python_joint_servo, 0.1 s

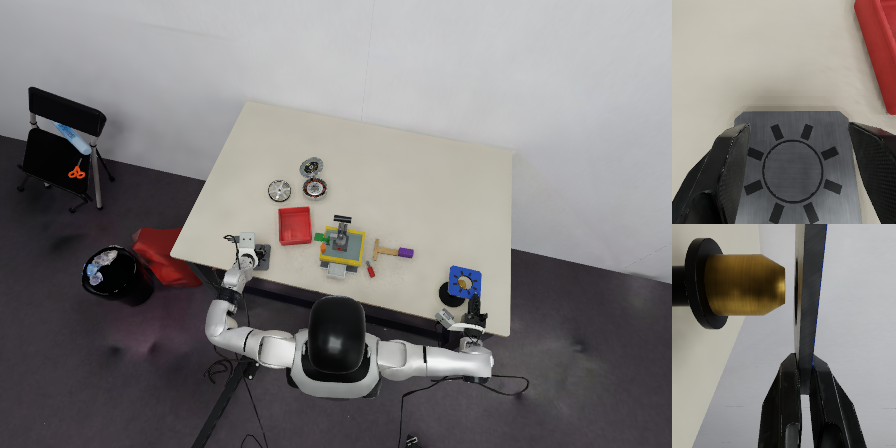R joints 11 -100 63 7 12 -14 -73, 217 -405 124, 98 -18 0, 0 0 100, 7. L joints -24 66 -21 7 -77 37 15, 363 297 60, 77 3 -64, 4 -100 0, 56. Camera -149 8 1193, 48 1 -88, 6 -100 2
right.servo_j([0.193, -1.741, 1.091, 0.115, 0.212, -0.251, -1.278])
right.gripper.move(0.007)
left.servo_j([-0.425, 1.151, -0.372, 0.128, -1.338, 0.642, 0.260])
left.gripper.move(0.056)

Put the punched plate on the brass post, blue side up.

right.servo_j([0.164, -1.651, 1.084, 0.158, 0.178, -0.202, -1.266])
right.gripper.move(0.000)
